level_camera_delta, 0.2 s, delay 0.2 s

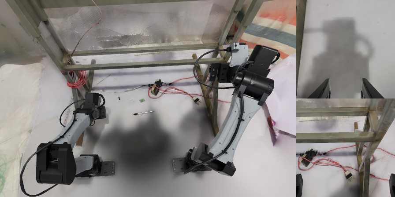R 287 488 436, -4 57 82, 100 0 4, 98. L -300 837 419, -13 87 48, 99 7 13, 35. Camera 927, -1 85 52, 100 2 0

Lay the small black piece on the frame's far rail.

R500500500500500500500 L532512533517494502499
